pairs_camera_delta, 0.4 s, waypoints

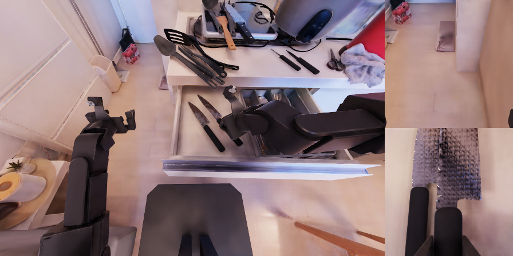R 112 -10 426, -33 8 94, 84 -42 33, 22. L -283 -61 478, -3 -62 79, 100 -1 3, 99. Base. Camera 282, 1 -50 -86

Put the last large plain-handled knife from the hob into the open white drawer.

R: position x=-4 y=+6 z=+17 rotation rx=-0.5 ry=+0.9 rz=+2.1 grip=-22 | L: position x=+0 y=+0 z=+0 | base forward=+0 left=+0 turn_left=+0.0
